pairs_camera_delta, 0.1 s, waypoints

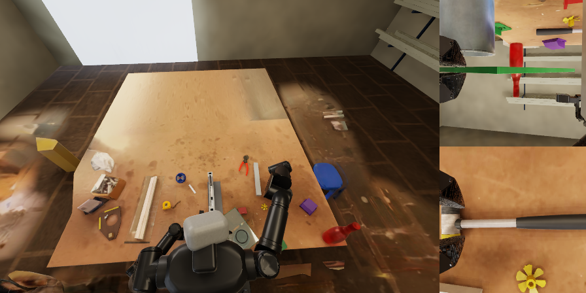R 436 343 1310, 0 63 78, -100 5 -3, 37. L 66 535 1048, 100 1 -2, -1 -63 -78, 5. Camera 1307, -1 -63 -78

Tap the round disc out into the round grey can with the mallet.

R: position x=-1 y=+4 z=+7 rotation rx=+0.0 ry=+0.0 rz=-0.1 grip=+1 | L: position x=+0 y=+0 z=+0 rotation rx=+0.1 ry=-0.1 rz=-0.1 grip=-5
